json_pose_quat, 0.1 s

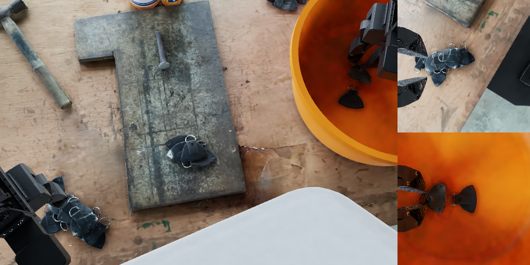R 494 -391 34, 1 0 -100, 42 91 0, 19. L 280 247 113, 0 1 -100, -51 86 1, 32. Camera 144 12 839, 30 -5 -95, -17 -99 0
{"right": {"position": [0.494, -0.391, 0.034], "rotation": [0.003, 0.213, 0.977, 0.001], "gripper": 0.019}, "left": {"position": [0.280, 0.247, 0.113], "rotation": [0.001, -0.263, 0.965, 0.003], "gripper": 0.032}}

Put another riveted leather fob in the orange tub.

{"right": {"position": [0.494, -0.390, 0.034], "rotation": [0.002, 0.209, 0.978, 0.001], "gripper": 0.032}, "left": {"gripper": 0.033}}
